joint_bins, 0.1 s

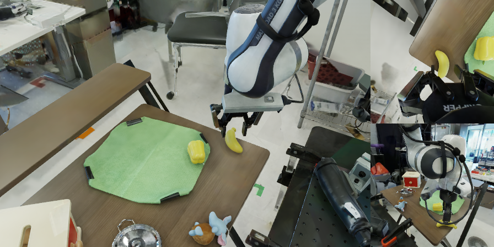R joints -17 40 0 -122 -1 163 36, 528 -162 47, 0 0 -100, 79 61 0, 55. Camera 300 456 620, 41 -65 -64, -85 -53 0

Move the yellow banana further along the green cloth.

128 130 128 129 128 129 128 159
